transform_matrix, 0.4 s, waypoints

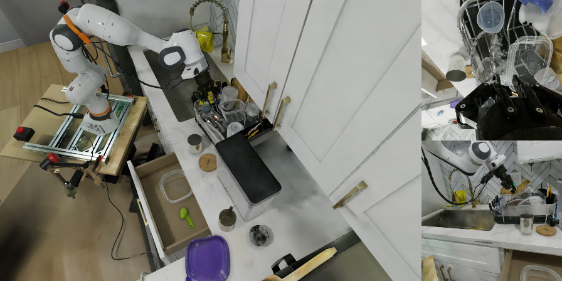R 662 -36 209, 44 -29 -85, 82 51 25, 29. Camera 796 -838 1092, -10 55 -83, 98 18 -1
matrix: -0.362 0.823 0.437 0.662 0.808 0.511 -0.293 -0.036 -0.464 0.248 -0.850 0.209; gripper: 0.029

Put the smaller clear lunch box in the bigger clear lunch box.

matrix: -0.360 0.823 0.440 0.679 0.810 0.509 -0.291 -0.016 -0.463 0.251 -0.850 0.203
